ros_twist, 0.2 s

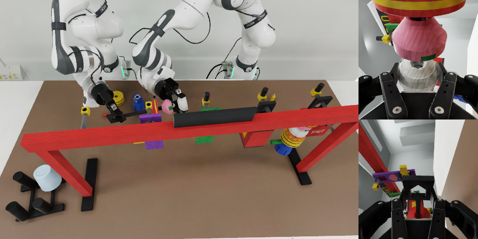R 557 -233 224, 80 60 4, -4 12 -99, 46. L 528 1 255, 79 51 34, 29 18 -94, 61. Camera 1047 -42 876, -58 3 -81, 3 100 2

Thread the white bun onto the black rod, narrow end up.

right_twist: {linear: {x: 0.000, y: 0.000, z: 0.000}, angular: {x: 0.00, y: 0.00, z: 0.00}}
right_gripper: {position: 0.007}
left_twist: {linear: {x: 0.000, y: 0.000, z: 0.000}, angular: {x: 0.00, y: 0.00, z: 0.00}}
left_gripper: {position: 0.020}
